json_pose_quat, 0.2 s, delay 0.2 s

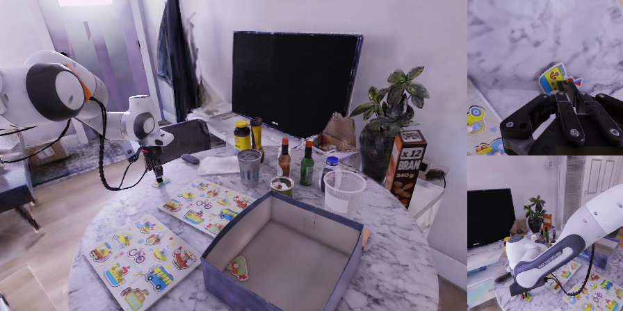R 624 417 17, -1 0 -100, 39 92 0, 12. Camera 147 -421 599, 66 58 -48, 64 -77 -6
{"arm": {"position": [0.624, 0.417, 0.017], "rotation": [0.004, -0.197, -0.980, 0.000], "gripper": 0.012}}

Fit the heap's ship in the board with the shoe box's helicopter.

{"arm": {"position": [0.617, 0.410, 0.062], "rotation": [0.006, -0.205, -0.979, 0.002], "gripper": 0.000}}
